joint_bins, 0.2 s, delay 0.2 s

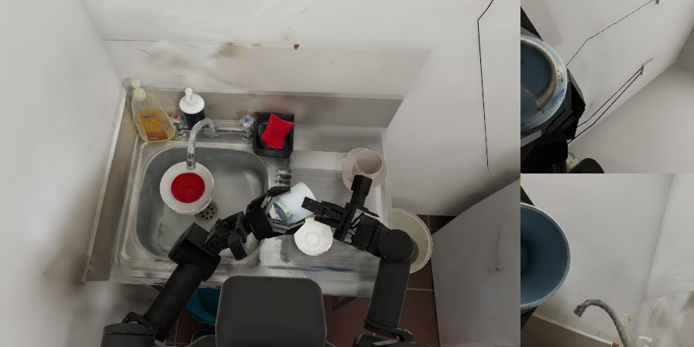R joints -6 -4 -14 -98 -69 82 48, 394 -62 356, 20 89 42, 39 32 -86, 79. L joints -1 15 -27 -97 -9 -36 -27, 381 -61 357, 34 -89 32, -67 -46 -58, 79. Camera 43 15 1332, 39 2 -92, 6 -100 1

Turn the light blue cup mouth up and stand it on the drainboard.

128 128 129 128 127 127 128 89 128 128 128 128 128 128 128 246
